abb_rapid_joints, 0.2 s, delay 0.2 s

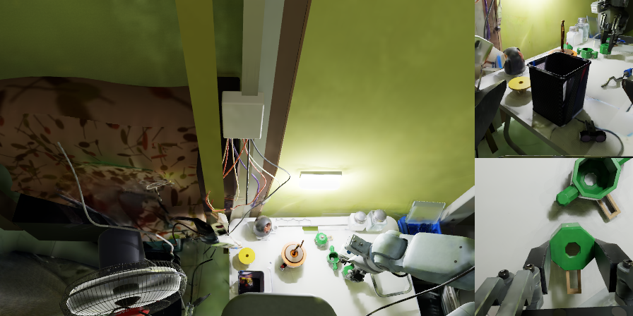R joints -121 -36 41 115 72 -26 -8, 320 -305 35, 5 10 -99, 88 -47 0, 39. L joints 126 -65 -35 -116 -15 -34 37, 188 96 128, 67 -74 -9, -74 -67 0, 100. Camera 15 54 1300, 49 1 -87, 2 -100 0
T_ROB_R: MoveAbsJ [-121.2,-35.9,40.6,114.8,72.1,-26.2,-8.0], vmax, fine, tool0;
T_ROB_R: g_MoveTo 38.6;
T_ROB_L: MoveAbsJ [126.1,-64.9,-35.1,-116.0,-14.7,-34.3,36.8], vmax, fine, tool0;
T_ROB_L: g_MoveTo 100.5;

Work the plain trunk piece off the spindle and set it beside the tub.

T_ROB_R: MoveAbsJ [-123.6,-38.0,39.7,113.6,74.0,-24.0,-5.8], vmax, fine, tool0;
T_ROB_R: g_MoveTo 0.0;
T_ROB_L: g_MoveTo 101.1;
